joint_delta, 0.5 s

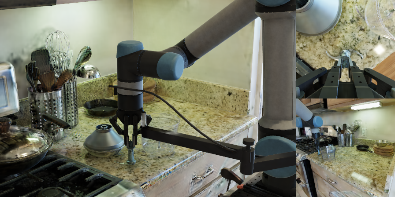R joints -167 -84 123 -129 -90 54, 410 230 84, 1 0 -100, -66 -75 0, 12. Camera -476 1146 620, 63 -71 -30, -75 -66 0

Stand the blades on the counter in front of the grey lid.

R499503504496502499525
